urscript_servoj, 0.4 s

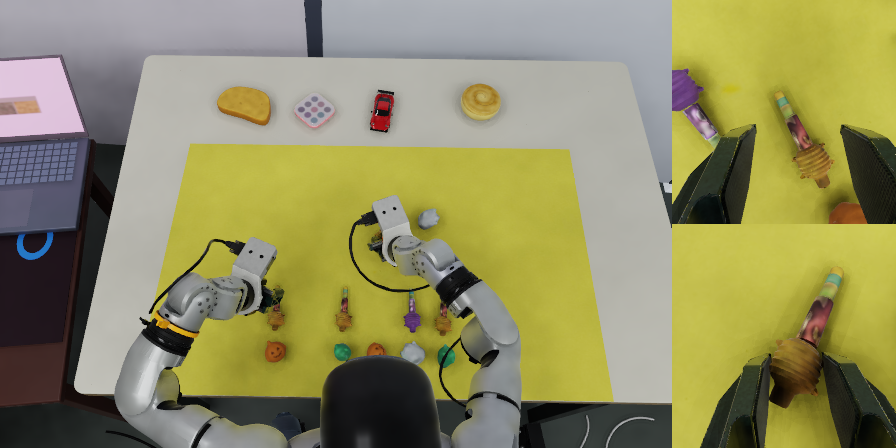R joints -73 -30 52 34 83 50 -25, 411 -58 14, 56 21 -80, 34 -94 0, 29. L joints -54 68 -25 -7 -106 78 24, 292 153 76, 38 -31 -87, -46 -88 11, 45. Camera -10 42 972, 43 -1 -90, -2 -100 0
servoj([-1.2756, -0.5235, 0.9124, 0.5944, 1.4446, 0.8674, -0.4356]) # right
rq_move(163) # right
servoj([-0.9375, 1.1909, -0.4433, -0.1282, -1.8417, 1.3552, 0.4154]) # left
rq_move(110) # left

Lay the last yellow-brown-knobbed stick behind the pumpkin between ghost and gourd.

servoj([-1.2759, -0.5218, 0.9125, 0.5955, 1.4445, 0.8662, -0.4367]) # right
rq_move(255) # right
servoj([-1.1530, 1.1594, -0.6237, 0.2024, -1.8147, 1.4091, 0.3920]) # left
rq_move(108) # left
